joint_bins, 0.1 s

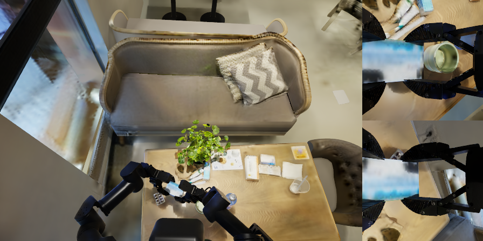R joints -2 -27 38 -124 4 60 30, 339 -2 169, 30 57 -77, 88 -47 0, 65. L joints -39 36 -62 -90 -7 10 -71, 364 47 169, -25 -49 -84, -89 45 0, 66. Camera 53 -20 1504, 50 -1 -87, -5 -100 -2

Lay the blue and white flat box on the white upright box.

128 128 128 128 128 128 128 96 128 128 128 128 128 128 128 112
